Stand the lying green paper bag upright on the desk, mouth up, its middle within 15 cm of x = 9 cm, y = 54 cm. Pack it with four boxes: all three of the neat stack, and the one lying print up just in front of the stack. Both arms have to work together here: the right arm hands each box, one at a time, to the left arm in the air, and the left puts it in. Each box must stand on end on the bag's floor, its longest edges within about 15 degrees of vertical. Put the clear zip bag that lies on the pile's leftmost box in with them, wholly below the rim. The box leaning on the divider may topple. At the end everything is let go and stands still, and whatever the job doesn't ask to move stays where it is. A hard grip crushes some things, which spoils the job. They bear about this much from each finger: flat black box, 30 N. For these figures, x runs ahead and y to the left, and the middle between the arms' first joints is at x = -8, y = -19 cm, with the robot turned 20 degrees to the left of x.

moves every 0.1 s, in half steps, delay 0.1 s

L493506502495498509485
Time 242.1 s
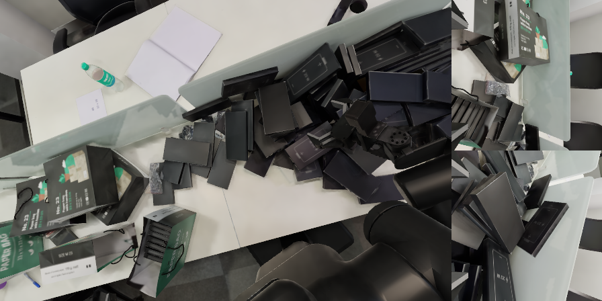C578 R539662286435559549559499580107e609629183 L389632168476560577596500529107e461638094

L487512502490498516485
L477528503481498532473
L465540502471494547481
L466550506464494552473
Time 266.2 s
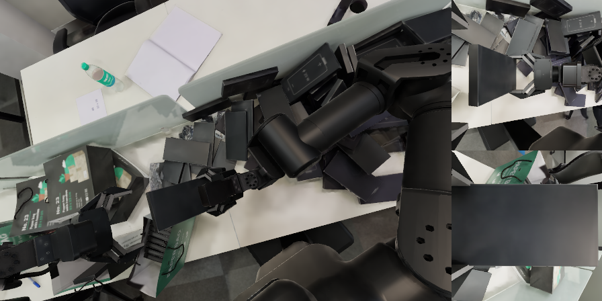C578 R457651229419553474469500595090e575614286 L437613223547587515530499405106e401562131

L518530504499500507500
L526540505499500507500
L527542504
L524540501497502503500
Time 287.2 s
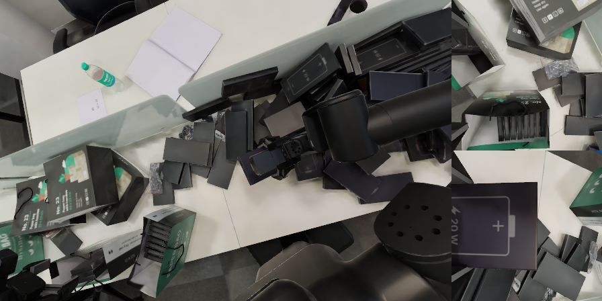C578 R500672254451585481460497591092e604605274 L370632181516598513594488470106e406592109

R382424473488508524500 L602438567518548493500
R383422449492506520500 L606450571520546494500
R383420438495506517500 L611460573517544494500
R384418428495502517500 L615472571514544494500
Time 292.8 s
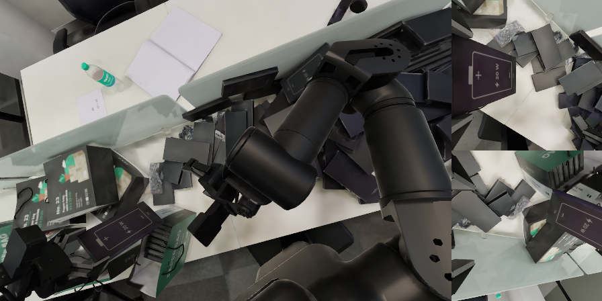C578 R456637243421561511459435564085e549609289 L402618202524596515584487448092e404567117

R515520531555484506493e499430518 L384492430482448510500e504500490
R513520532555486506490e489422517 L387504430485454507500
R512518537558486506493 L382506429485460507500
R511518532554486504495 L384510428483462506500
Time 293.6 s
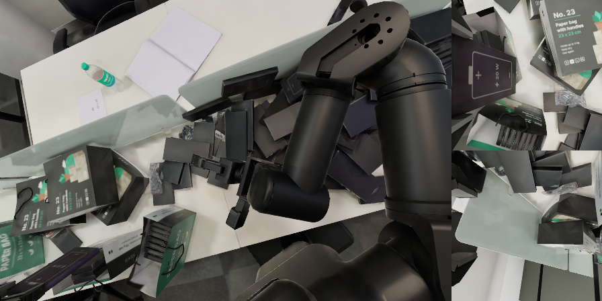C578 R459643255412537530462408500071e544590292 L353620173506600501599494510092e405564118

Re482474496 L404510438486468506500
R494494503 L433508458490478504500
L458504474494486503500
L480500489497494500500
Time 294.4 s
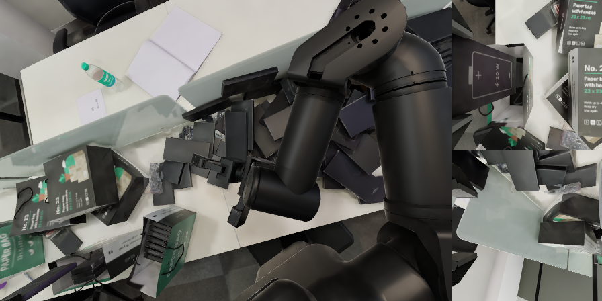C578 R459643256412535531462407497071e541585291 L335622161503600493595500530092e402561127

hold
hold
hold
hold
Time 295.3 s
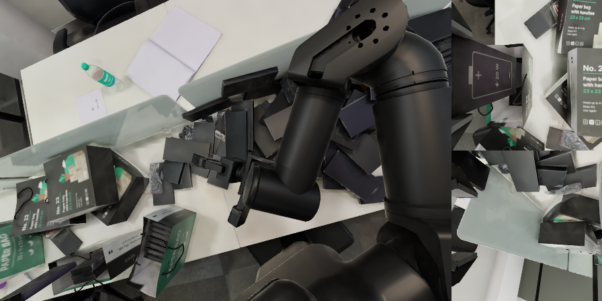C578 R460643256412535531462408497071e541584291 L334623161502600493595500530092e402562128

L500568503
L504590504
L503602503
L504608501
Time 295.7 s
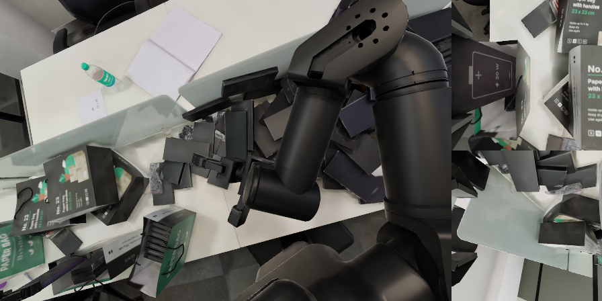C578 R460643256412535531462408497071e541584291 L334637162501600493595501530092e400568128

L503606500
L501606499
L501606499
L503600497
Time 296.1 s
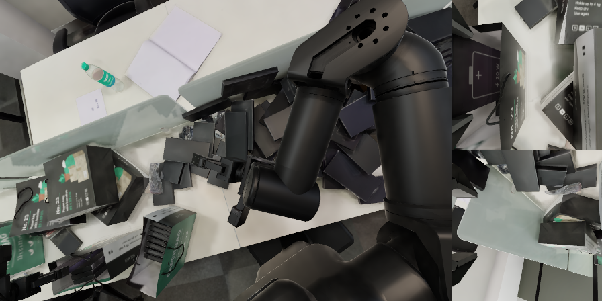C578 R460643256412535531462408497071e541584291 L334658163501600493595501530092e397576130

L501594496
L500578497
L501566496
L500546497
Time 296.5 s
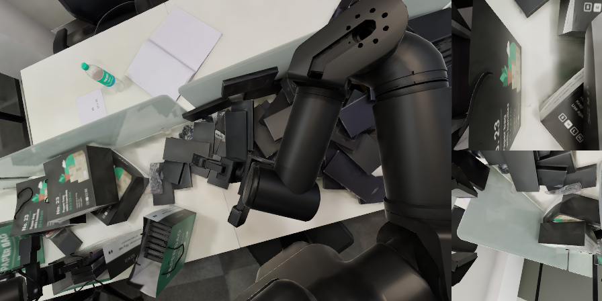C578 R460643256412535531462408497071e541584291 L334676163502600493595500530092e396583135

L500536497
L499522499
L499514499
L499506499
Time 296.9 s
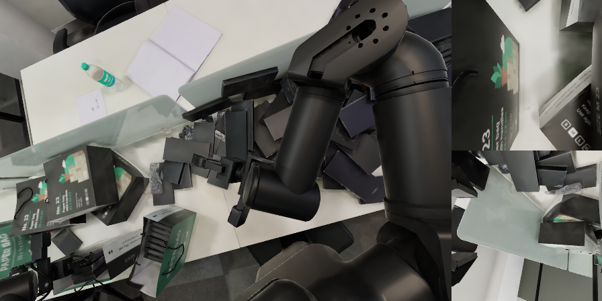C578 R460643256412535531462408497071e541584291 L334682163502600493595500530092e395585137

hold
hold
hold
hold
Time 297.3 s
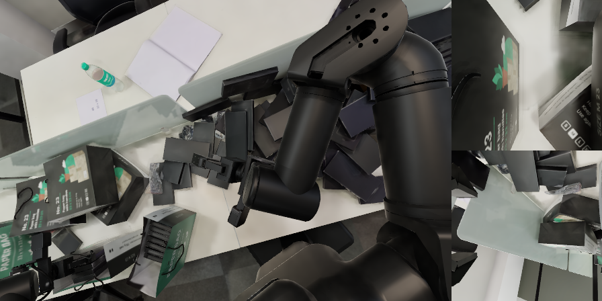C578 R460643256412535531462408497071e541584291 L334683163502600493595500530092e395586138

L499500499499500501514
L499500499500500500511
L503500500500500500508
L501500499
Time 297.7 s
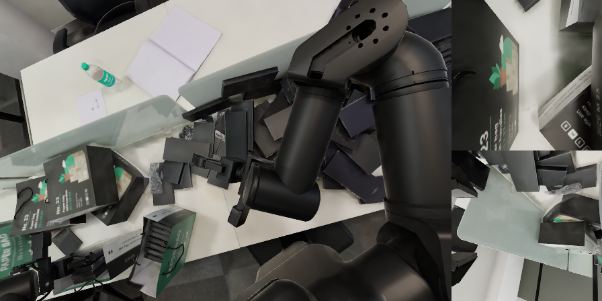C578 R460643256412535531462408497071e541584291 L334683163502600492595501530102e395586138

L500500500
hold
hold
L500492500
L499484501
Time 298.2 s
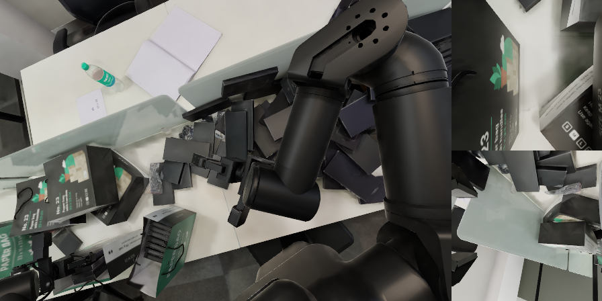C578 R460643256412535531462408497071e541584291 L334683163502600492595501531103e395585137

L500456500
L501432499
L504410510
L512400517
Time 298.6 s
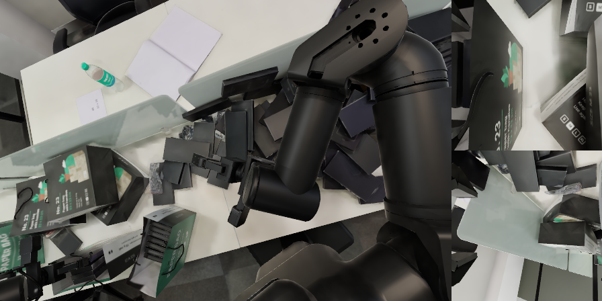C578 R460643256412535531462408497071e541584291 L334672163502600491595501531103e396581135

L531412543
L548432563
L571452588
L583462604
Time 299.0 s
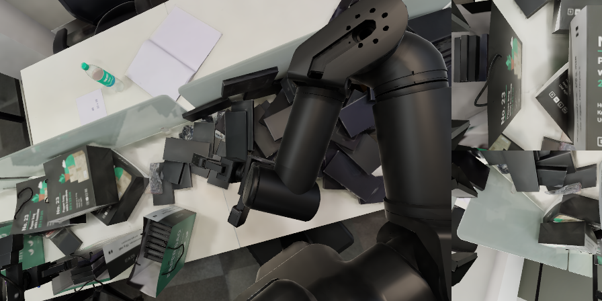C578 R460643256412535531462408497071e541584291 L342656172502600492595501532103e397575133

L592474610501504499500
L591484607504504498500
L590504606511506497488
L587518603517506494488
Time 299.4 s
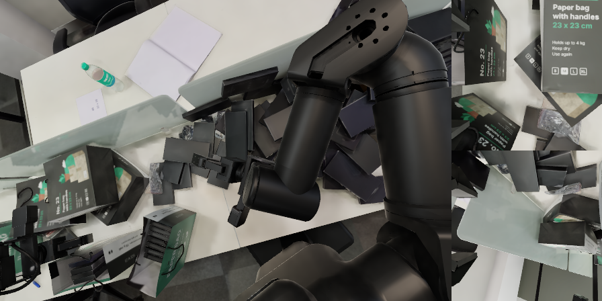C578 R460643256412535531462408497071e541584291 L363652197502600496596499530100e396574141

L590540597521508490481
L588550596525510491487e499508510
L581564580522510491492e499510507
L568570565517508494500
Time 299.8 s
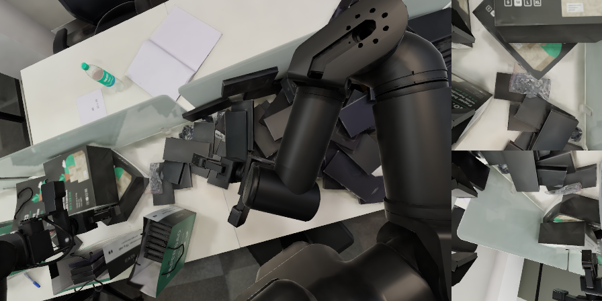C578 R460643256412535531462408497071e541584291 L379659216508599513596489524082e395577145

L548590543511504494500
L532608522504504496500
L513620504
L506624497
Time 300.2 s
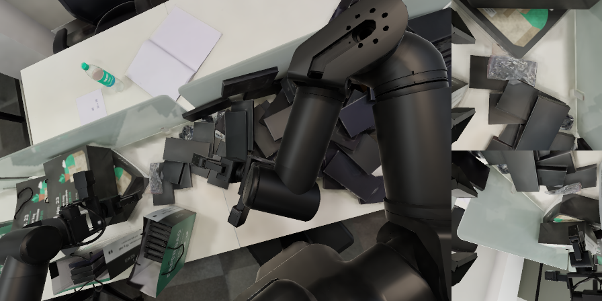C578 R460643256412535531462408497071e541584291 L386677225511597521597485520081e394584148

L500616492
L501606490
L501576493
L503552491
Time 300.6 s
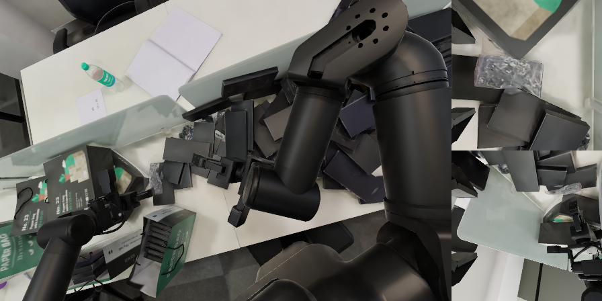C578 R460643256412535531462408497071e541584291 L386698225511597521597485520081e395592154

L500526497
L503512497
L501504499
L501504499
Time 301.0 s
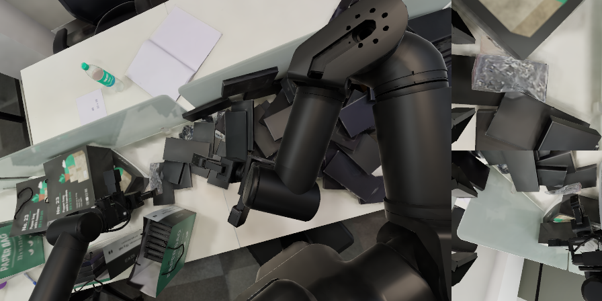C578 R460643256412535531462408497071e541584291 L386703225511597520597485520081e395594156

L501504499
L501504499
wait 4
L499508499
L499518499
L500534497
L501546496
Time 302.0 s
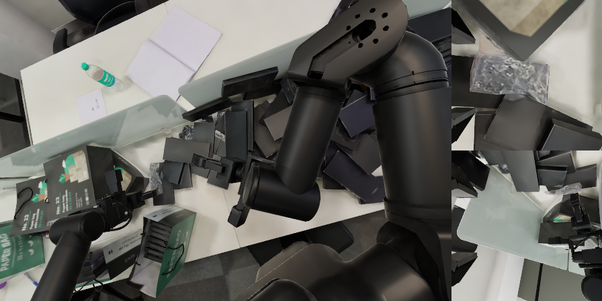C578 R460643256412535531462408497071e541584291 L386705225511597520597485520081e395596157

L501552496
L503554497
L503546500
L504538498
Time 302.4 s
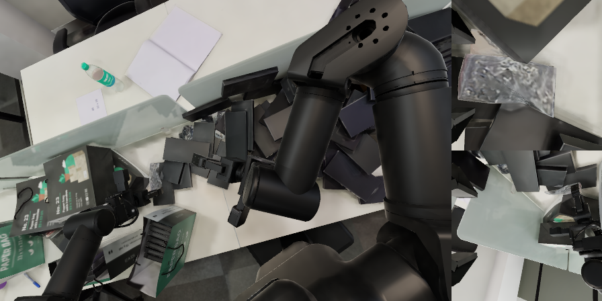C578 R460643256412535531462408497071e541584291 L386715225511597520597485520081e397601160

L501526499
L501516499
L500508500501500499465
L501504501501500499465
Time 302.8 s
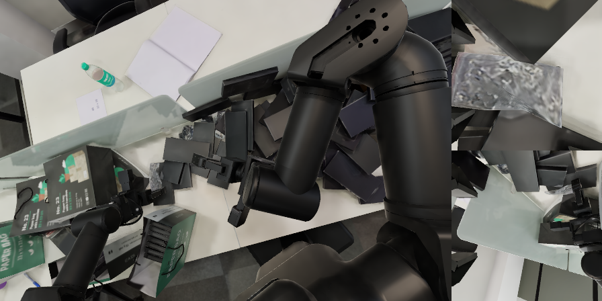C578 R460643256412535531462408497071e541584291 L386720225512597520597484520070e397604162

L499502499500500500475
L501500499500500500477
L501500499500500500477
L500500500500500500477
L503496500
L506494500
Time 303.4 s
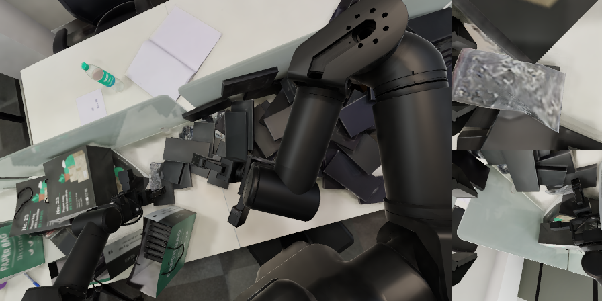C578 R460643256412535531462408497071e541584291 L386720225512597520597484520069e397604162

L511482500
L516472501
L519448507
L523430508
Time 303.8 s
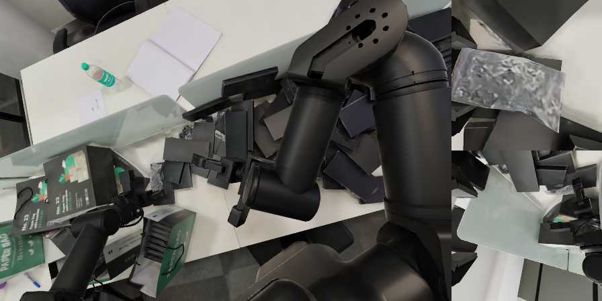C578 R460643256412535531462408497071e541584291 L389717224512597519597484520069e397602160

L524404512
L529388514
L533374523504506501490
L540368530504512501490
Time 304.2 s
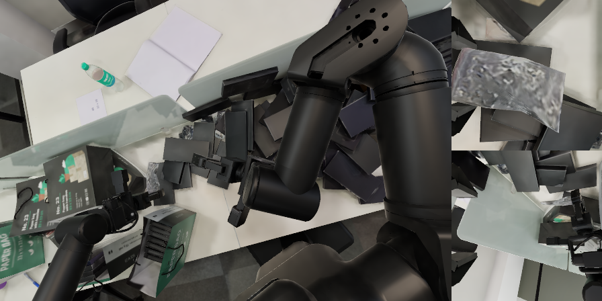C578 R460643256412535531462408497071e541584291 L395698225512598519597484520069e395593154

L550366540503518500490
L558368544503522500490
L569386549504522501490
L579406551503522503490
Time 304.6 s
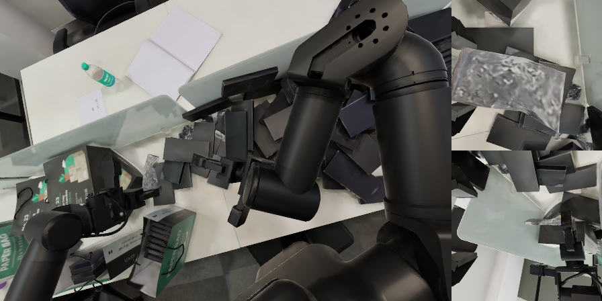C578 R460643256412535531462408497071e541584291 L407673231515597517598483508069e395582155

L594434549501522501490
L602450553503520500490
L599464547501518501490
L590468545501516501490
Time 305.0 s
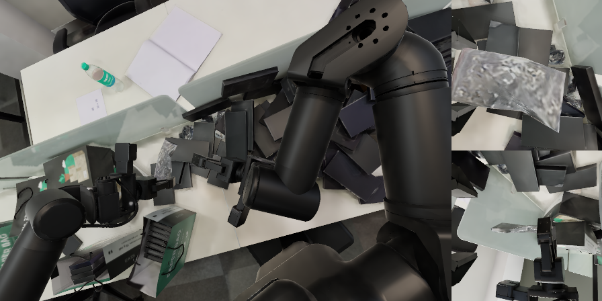C578 R460643256412535531462408497071e541584291 L426661241517597516598484494069e397576165

L564476531501512501490
L540482522501508501490
L520490511
L506494506
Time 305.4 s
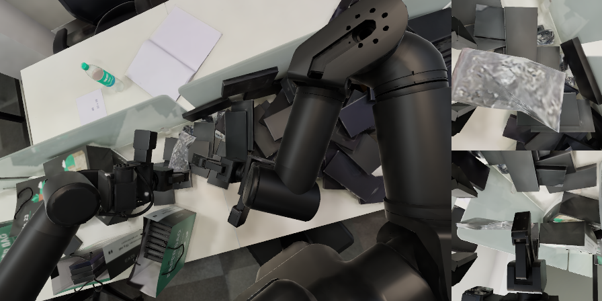C578 R460643256412535531462408497071e541584291 L438657246518597514598484486069e400573174

L497496503
L500496503
L500496503
L499496504
L499496501
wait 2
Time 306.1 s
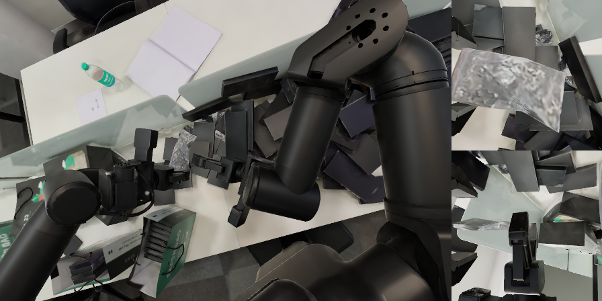C578 R460643256412535531462408497071e541585291 L438657247518597515598484486069e400572175

hold
hold
R492502500501502499485
R484506502503504497485
R468514505504508496483
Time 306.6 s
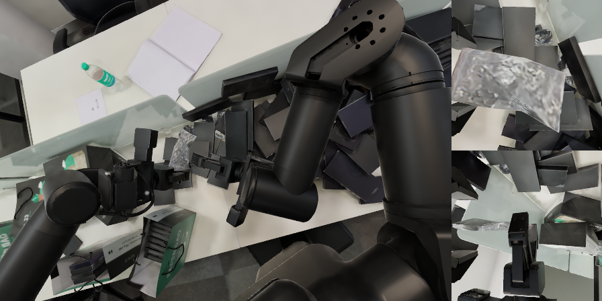C578 R458643256413536533461408496058e538585290 L438657247518597515598484486069e400572175

R458518509504510496491e442512480
R449518512503508497489e444488480
R445520520504506498493
R454520522504504498494
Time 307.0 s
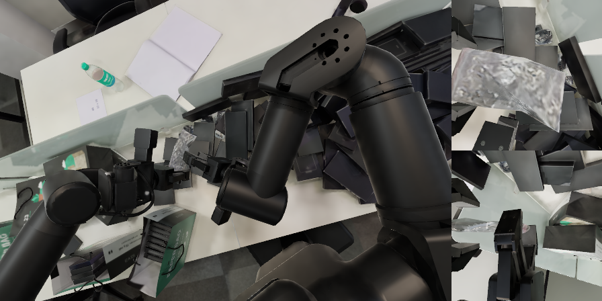C578 R450647258415537538459409497046e529586287 L438657247518597515598484486069e400572174

R462518519e470460485
R475512515e477458486
R482502516
R492502509500500500460
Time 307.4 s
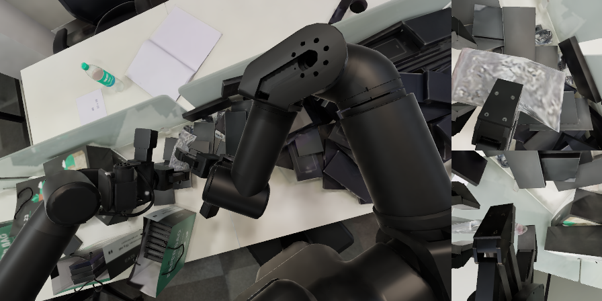C578 R442650262416537540458409496042e523580284 L438657247518597515598484486069e400572174

R497502503500500500460
R501502501500500500471
R501502501501500499485e496488496
R501502501501500499485e496488496
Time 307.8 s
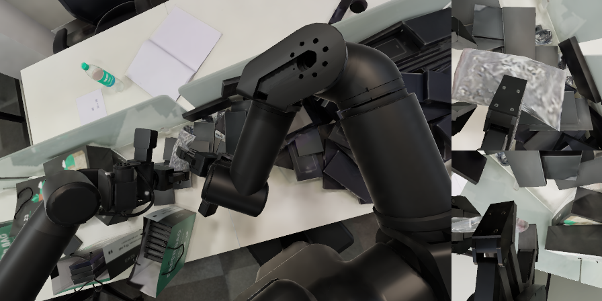C578 R442650262416537539459409496016e523579284 L438657247518597515598484486068e400572174

R501502501501500499485
hold
hold
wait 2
L501500501500500500514
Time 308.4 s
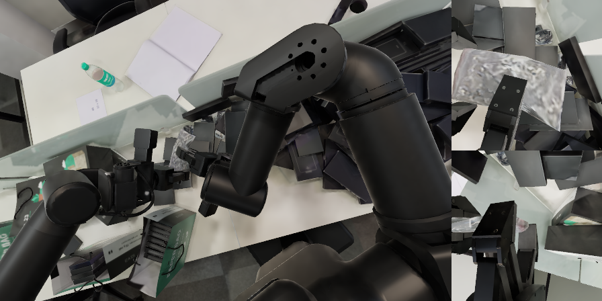C578 R442650262416536539459409495016e523578284 L438657247518597515598484486068e400572174

L501500501500500500507
L500500500500500500505
hold
hold
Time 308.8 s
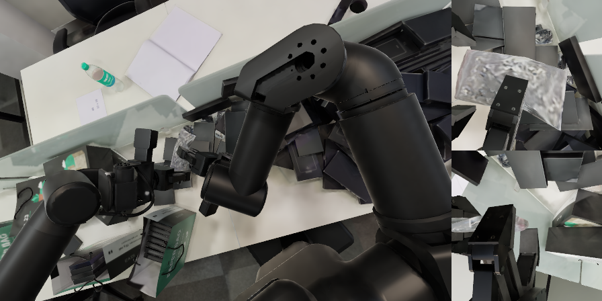C578 R442651262416537540458409496015e522578284 L438657247518597515598484486076e400572174

hold
L499496501500500500513
L499492501500500500513
L497470500500502500507
L497452500
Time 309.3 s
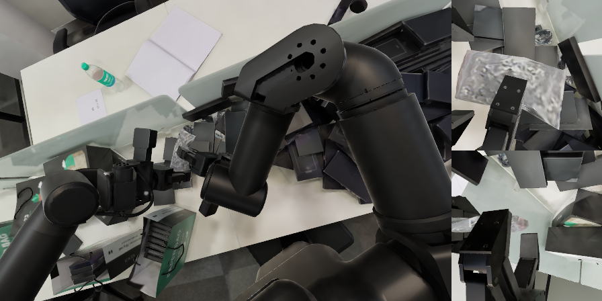C578 R442650262416537540458409495015e523578284 L438655247518597515598484486087e400571174

R499502499489502506490e507496504 L496436507503516503493
R497502497479504513490e520506511 L496434510503532506493
R499504501467510523490 L502442518503550508489
R498512496453512532490 L505454521504564510493
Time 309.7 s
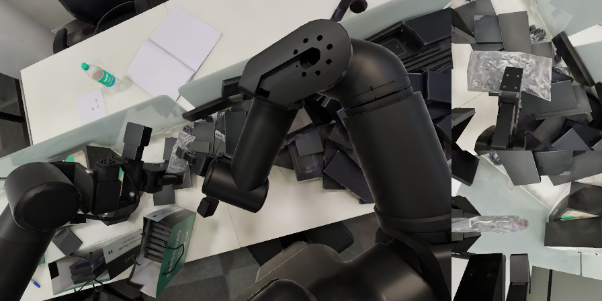C578 R441650261414535537465406506015e526580285 L437643247518598512594487468080e402566176

R500518494440514537490 L513462521503572508489e520470519
R503518494436516538490 L516464518502580510492e523444505
R504520496437516540490e582600510 L507460515502590516489e525434497
R501520493437516540490e576606498 L505460513500596517493e521442492
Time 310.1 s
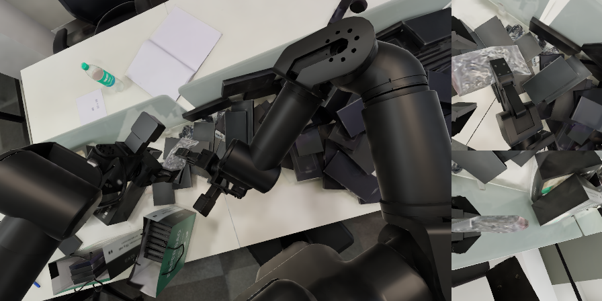C578 R439651259408521532499415552015e542596290 L439635253517598507565494425067e406561179

R504526493434516537490 L502466507499594518492e517456491
R501522493436516538490 L499474504500580517495
R501524496436516538490 L499488504502574513494
R501524493437516540490 L497496506502574513500
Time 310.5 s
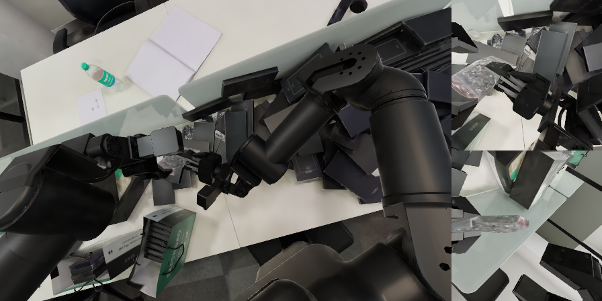C578 R439653257407510534524447581015e552613287 L441629255509600501513500401059e408554178

R503524494441514535490e529594453 L494506503502566510500
R500522492446512534490e521588446 L494510500500560508500
R501518496461510523490 L494512497500542506500
R501516493476506513490 L496508499500526503500
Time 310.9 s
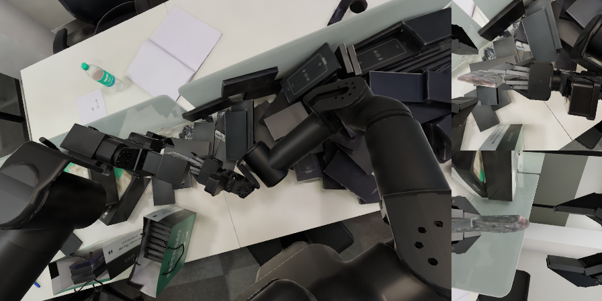C578 R439656257409501541541491591015e556629279 L440629256501600500465501406056e408555178

R500506497489502506490 L499506499499512501500
R500504497 L497506500
L499504499
L499504499
